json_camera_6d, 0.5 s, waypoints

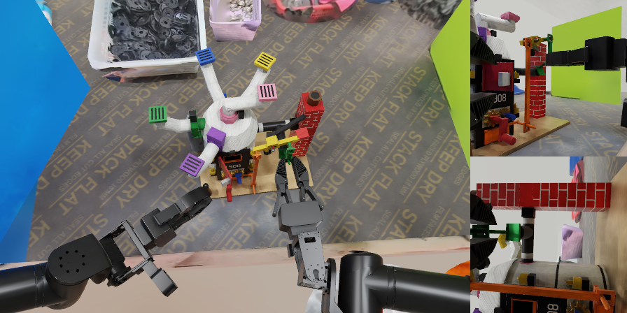R 116 15 766, -11 -90 41, -99 12 -1, 15. L -67 87 781, 79 -55 26, -1 42 91, 34. Camera 873, 0 -42 -91
{"right": {"position": [0.116, 0.015, 0.766], "rotation": [0.040, 0.413, 0.910, -0.993, 0.121, -0.011], "gripper": 0.015}, "left": {"position": [-0.067, 0.087, 0.781], "rotation": [0.607, 0.723, -0.330, -0.005, 0.419, 0.908], "gripper": 0.034}}

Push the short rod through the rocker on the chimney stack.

{"right": {"position": [0.114, 0.007, 0.768], "rotation": [0.037, 0.410, 0.911, -0.993, 0.120, -0.014], "gripper": 0.000}, "left": {"position": [-0.068, 0.087, 0.781], "rotation": [0.607, 0.722, -0.331, -0.005, 0.420, 0.908], "gripper": 0.035}}
